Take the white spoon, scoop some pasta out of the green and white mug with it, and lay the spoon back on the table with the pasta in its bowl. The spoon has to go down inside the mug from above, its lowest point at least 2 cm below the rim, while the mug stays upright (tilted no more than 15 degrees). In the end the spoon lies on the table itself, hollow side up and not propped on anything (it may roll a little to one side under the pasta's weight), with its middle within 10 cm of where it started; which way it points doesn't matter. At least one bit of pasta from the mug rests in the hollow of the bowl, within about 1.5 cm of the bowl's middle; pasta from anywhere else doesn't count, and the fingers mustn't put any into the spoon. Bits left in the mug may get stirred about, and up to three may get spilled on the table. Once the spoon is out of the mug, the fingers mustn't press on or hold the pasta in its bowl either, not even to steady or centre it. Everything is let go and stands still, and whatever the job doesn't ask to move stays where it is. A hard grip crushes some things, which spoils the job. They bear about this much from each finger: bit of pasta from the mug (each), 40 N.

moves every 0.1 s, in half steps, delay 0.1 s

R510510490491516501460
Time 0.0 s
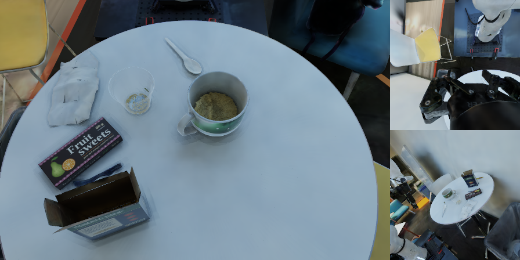C563 R455566412473593525596527503088e493506512

R521520478485532503460
R539538461473560504460
R551552451465582505460
R555562446462596504469
R555568446462602501478
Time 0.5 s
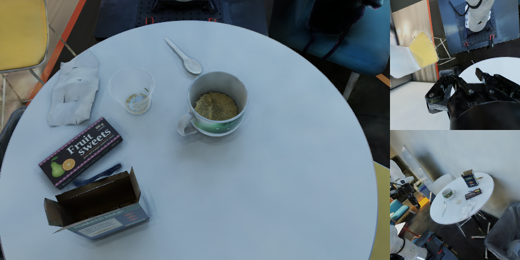C563 R461571406479596520592526472053e495506511

R552570448463606499487
R550572449463608496500
R548574453467608494500
R546574454470610491500
R544576458472610488500
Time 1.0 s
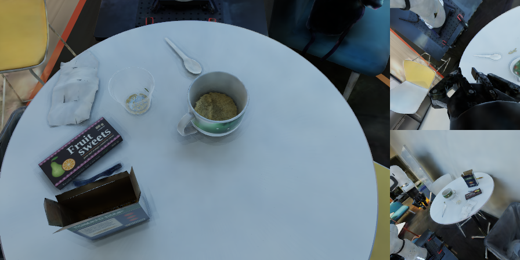C563 R472584395490599508555512417035e501506509

R542576459474610486500
R539574461476610482500
R537572465479610480500
R534574467481610476500
R532574469485610474500
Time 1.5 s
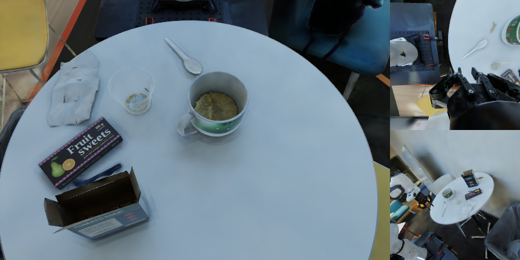C563 R480598388502600495491495401036e506506507

R531586467488610472500
R532598466491608470500
R528610466495592475500
R522616468499576477500
R514602474500554483500
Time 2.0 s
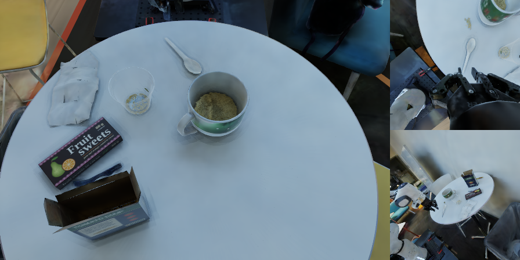C563 R487614382513597482433495426036e508504500

R509584477501538487500
R505552482500524493500
R505526487499514496500
R506508491501508497500
R504498492499506498500
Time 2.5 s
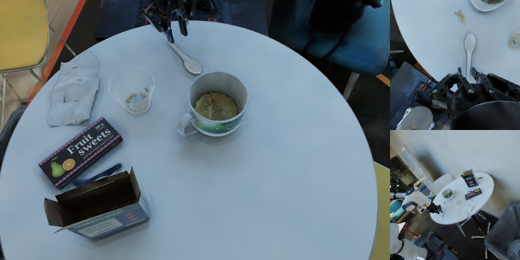C563 R488627380515597480420500440036e504500489

R506496491499506498500
R506496491
R504496492
R503496493
R502496496
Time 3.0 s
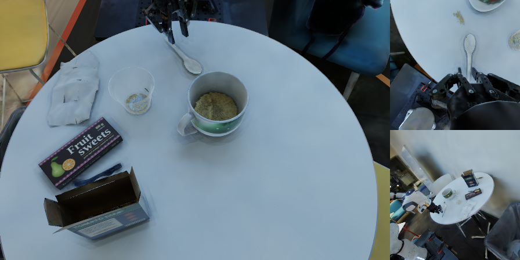C563 R489627379515597479419500442036e504500488

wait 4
R495504496
R494508492
R491510487
R489512483500498500500
R486514483
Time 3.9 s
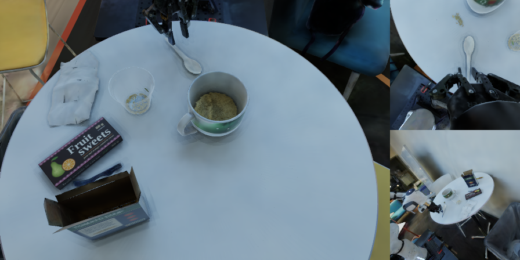C563 R489627378515597479418500442036e504500487

R486516483
R487518487
R489518491501494502500
R491518494501494502500
R491516497500494500500
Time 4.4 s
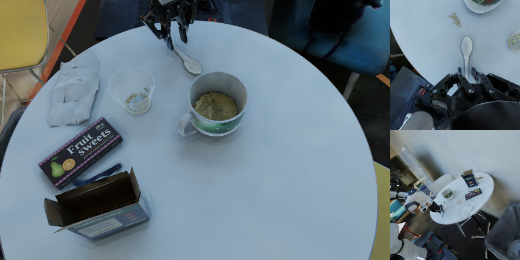C563 R488630376516597479418501443036e502499482

R491514497498494501500
R491514497498494501500
R492512498498494501500
R494512499500494500500
R494512499500494500500
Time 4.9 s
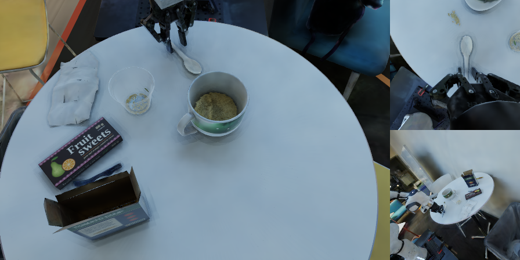C563 R488632375515597479418501443036e501499480

R494510499500494500500
R494510499498494501500
R494510499498494501500
R494510499498494501500
R497512499498494501500
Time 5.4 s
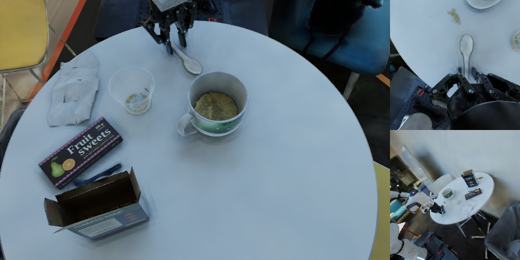C563 R487633375515597479418501443036e500499479

R497512499498494501500
R498512501500494500500
R497514502500494500500
R498516504500494500500
R500500500500500500500
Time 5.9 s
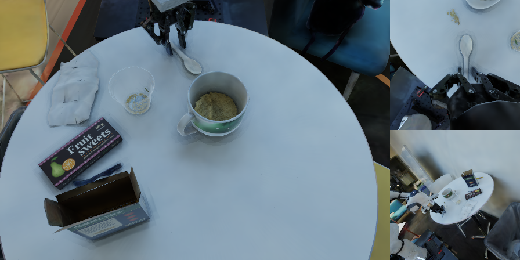C563 R487633375515596479418500443036e500499478

hold
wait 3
R500498500
R498498501500500500465
R498498501500500500465
R499498503500500500469
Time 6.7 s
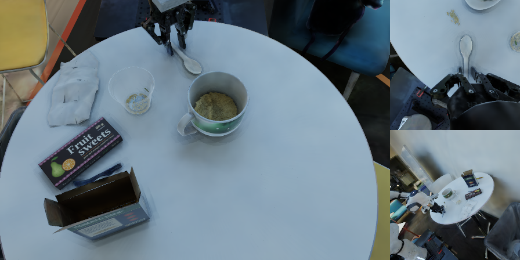C563 R487633375515596478418500443028e500499478

R499500503500500500478
R499500503500500500487
R499500503500500500490
R499500503500500500490
R499500503500500500490
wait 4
R499484503
R497468502500496500490
R492436496500488500490
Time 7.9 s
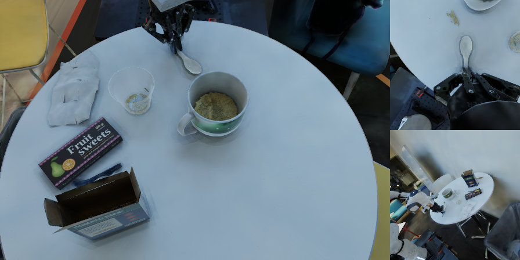C563 R487632375515596478418500443011e500499479

R486406490500478500490
R480386463501458502490
R471378440502442503490
R473394414503430505490
R476414398505426507490
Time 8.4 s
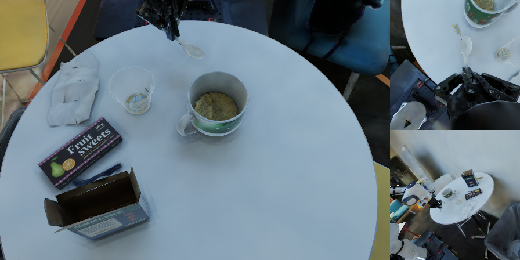C563 R486616370518597482430500429011e502500484

R486444379510424510490
R493468365512422514490
R502480351516424520490
R513484341515426526490
R523478349516436538490
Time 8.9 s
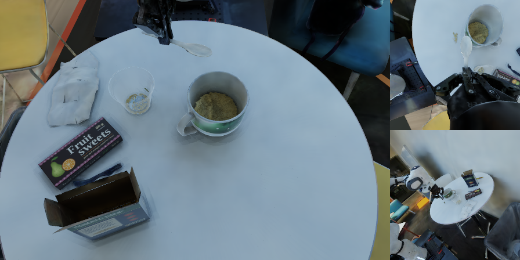C563 R485603352512599493468497405011e495499470

R531470360514446546490
R533464388514462556490
R536460410511476563490
R536462429510488568490
R538464442507494570490
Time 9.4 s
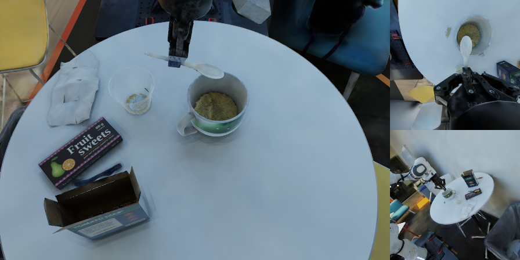C563 R490595334479598501497500400011e491502450

R541470450505498572490
R542476455505500572490
R542486459505502567490
R543494461503504561490
R531504464501502540490
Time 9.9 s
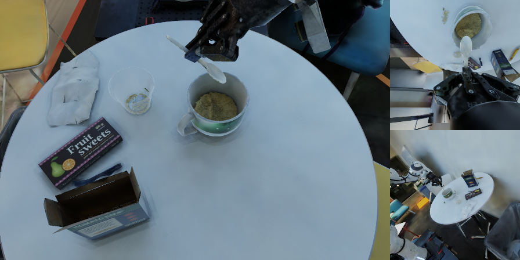C563 R497587330437578503499503400011e495508438

R519510468501502523490
R505512472501502509490
R498508475
R499506477
R504508481
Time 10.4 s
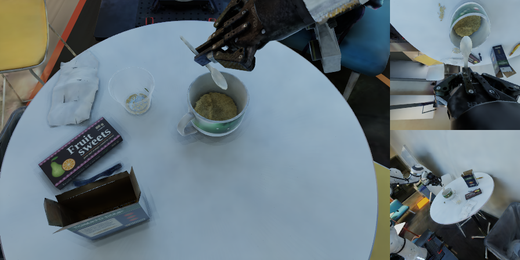C563 R500587328428570505496503400011e499512431

R506510484
R507510488
R504506492
hold
hold
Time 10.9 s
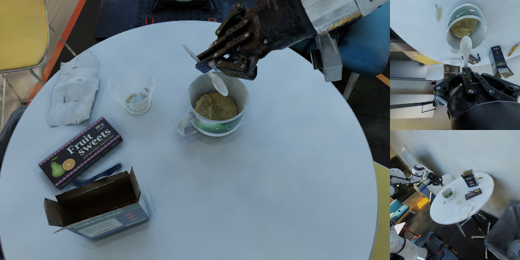C563 R501589326428569505497503400011e500514428

R497496502
R498496504
R498498504
R498498504
R498498504
R498498504
R498498504
R498498504
R498498504
R498498504
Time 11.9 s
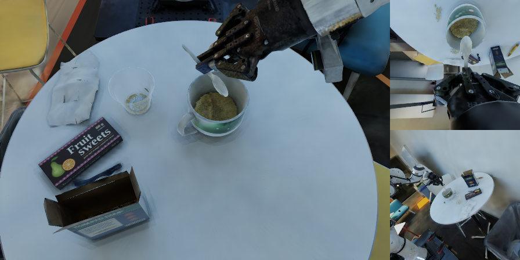C563 R501588326428569505497503400011e500514428

R498498504
R498500504
R498502504
R498502504
R499502503
hold
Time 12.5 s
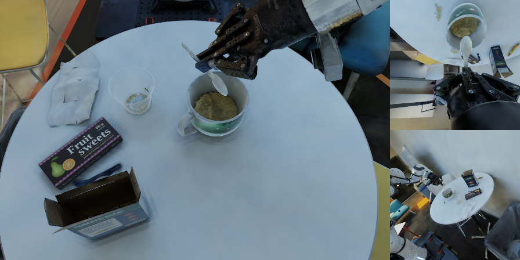C563 R500588326427569505497503400011e500514428

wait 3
R494508499500502507490
R488512501501504516490
R480528499503508529490
R478544496503512539490
R487568492501512540490
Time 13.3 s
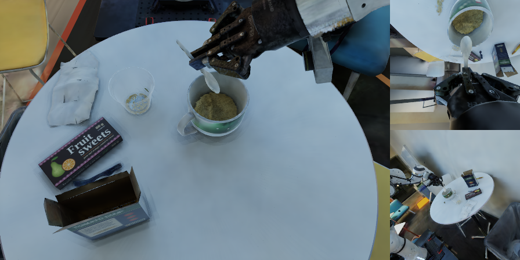C563 R497589328423563507495505400011e500515427

R495584486499514537490
R505582482498510526490
R508572480497508517490
R515554480496506508490
R518542480494506502490
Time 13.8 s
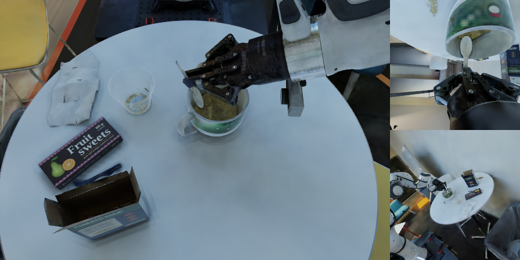C563 R494603329414549512490507401011e504523419

R524534481494506495490
R526536482494504487490
R532538483495504475490
R535540484495504465490
R531536486496504455490
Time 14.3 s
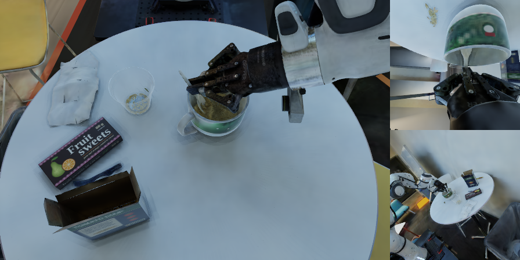C563 R497608328416553513490507401011e504524418

R528528488495504450490
R528522491498502448490
R528520495498500448490
R523516499498498448490
R520512501498498448490
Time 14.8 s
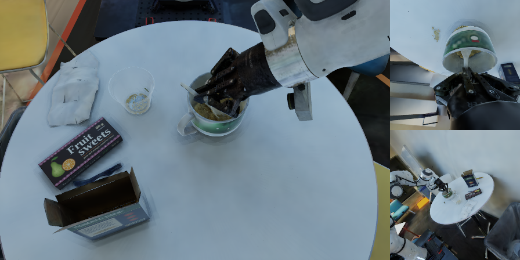C563 R500613326437576515489510401011e498521420

R514504503500498450490
R511496502498498451490
R507490503498498451490
R504486502498498451490
R499484503498498451490
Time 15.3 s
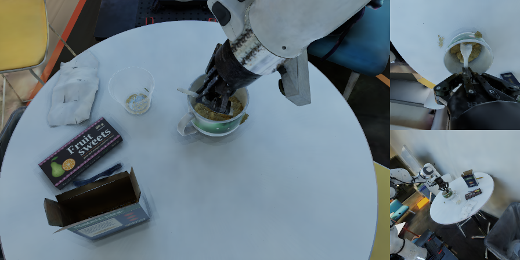C563 R501613326464592515492513401011e490515426

R496482501497498453490
R494484502497498453490
R494486499496498452490
R496488498496498452490
R496490498495498450490
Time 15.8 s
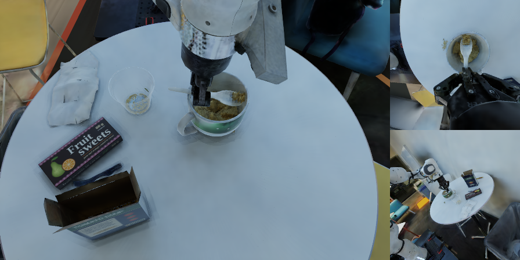C563 R499610327494599515497515401011e484511432

R497492499501500451490
R499492498505500451490
R501492497511500452490
R501492497517498450490
R502492492514498457490
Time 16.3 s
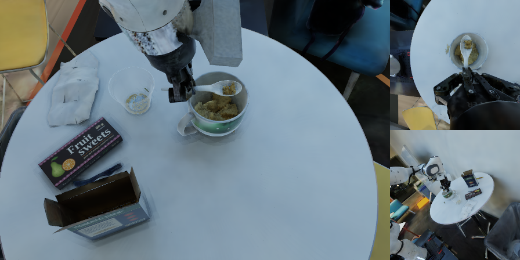C563 R496608328523596517501517401011e478510434

R500490483510498462490
R499490481505498468490
R499488481489500476490
R499488481473504485490
R500490483460508491490
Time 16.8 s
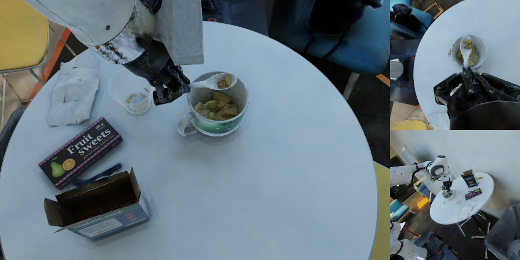C563 R494607327541589517505517402011e473512433

R499494496454510497490
R500496507455510502490
R498496516455510504490
R500498517469508504490
R498498518482504505490
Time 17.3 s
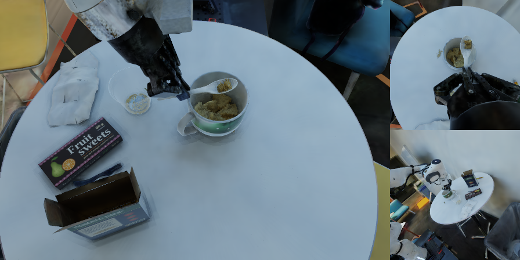C563 R494606324546589490500489401011e477506443

R499498513492502503490
R501496502
R502496496
R504496495
R505496494
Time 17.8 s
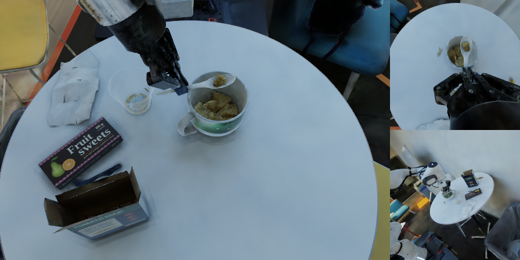C563 R494606326544589486500484401011e481504448

R505496497
R503498498
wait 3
R495498513502508503490
R490496528503516505490
R483498557507530507490
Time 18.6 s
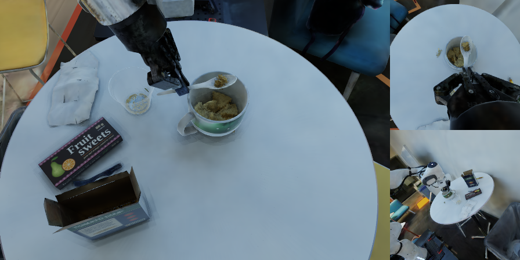C563 R494605326544589484498483401011e483503450

R477496581513542508490
R474498597515548512490
R473498606516552513490
R475500609516554513490
R478502609515556512490
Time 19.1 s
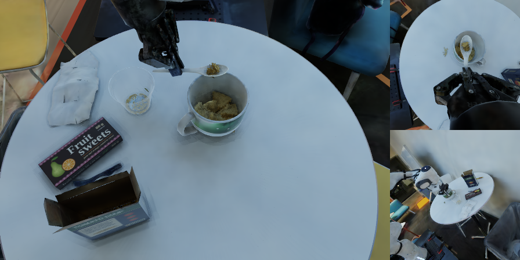C563 R491606338536591482477490403011e491500459

R479504611514556510490
R481504610513556508490
R485506609513556508490
R487506608512556507490
R493514604512556507490
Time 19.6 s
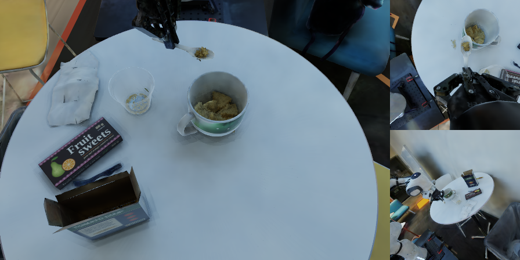C563 R487609358526595481447497415011e505500475

R498520600511556505490
R506542580508548504490
R511560558505540504490
R514554534502528503490
R514554517503518501490
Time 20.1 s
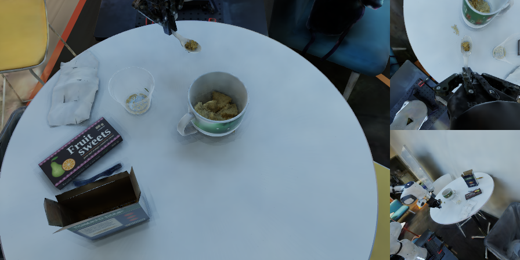C563 R485617373518596480425500434011e516503487

R515548504502512499490
R518546498502510499490
R520540494501508497490
R522536490502504496490
R523530487
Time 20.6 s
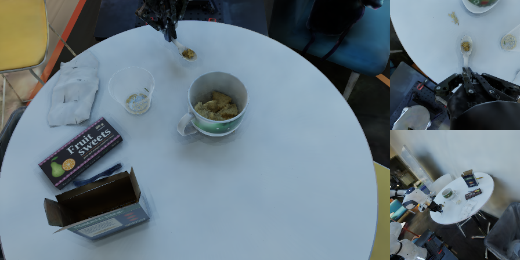C563 R484626377514597479420498440011e515503485

R523526484
R523520484
R523520484
R523520484
R521520485
